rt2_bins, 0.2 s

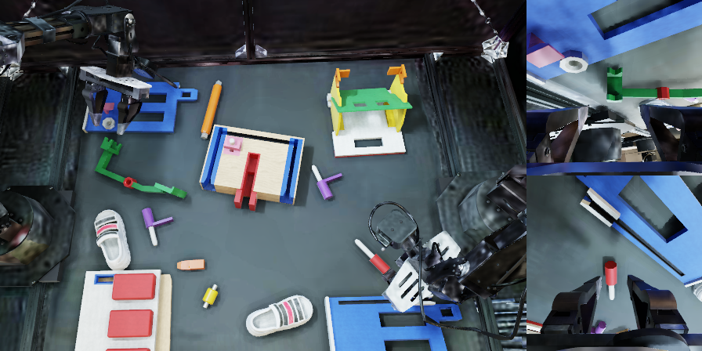R -101 -255 62, 24 22 -95, -64 77 2, 31. L 223 307 67, -68 24 -70, -44 -89 12, 51. Camera -231 -17 837, 39 0 -92, -3 -100 -1

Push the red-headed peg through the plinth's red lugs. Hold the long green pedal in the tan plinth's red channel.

0 128 129 130 128 128 129 123 128 128 128 128 128 128 39
